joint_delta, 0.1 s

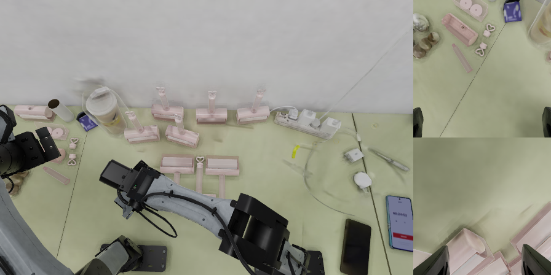R joints 68 121 95 -44 16 -77, 228 196 87, 39 18 -90, 55 74 39, 59. L joints 40 77 98 -83 0 10, 216 410 314, 36 30 -88, 52 -85 -8, 98. Camera 57 11 811, 39 1 -92, 3 -100 0

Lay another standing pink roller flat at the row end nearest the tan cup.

R490478445642497605501
